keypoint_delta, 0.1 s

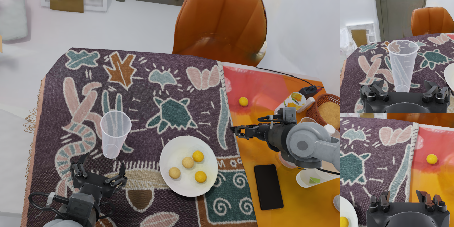R 433 790 483, -14 82 55, 97 0 24, 61. L 12 732 305, 18 49 85, 98 0 -21, 89. Camera 868, 21 83 52, 97 -24 0

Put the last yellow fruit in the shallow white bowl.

R532503561504499510517499498 L500500500505500499496500501
